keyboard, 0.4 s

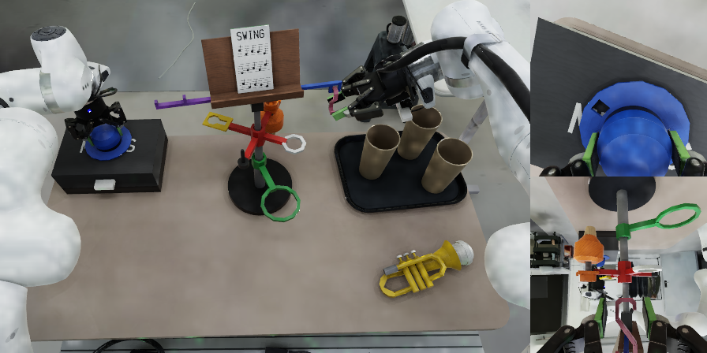R 152 675 618, -86 50 -13, 14 -1 -99, 45. L -447 861 681, 0 100 0, 90 0 44, 75. Camera 982, -1 84 54, 100 1 0

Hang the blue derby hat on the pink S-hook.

R> d27 r17 w4 x1 L> d2 r47 s9 i1 x41
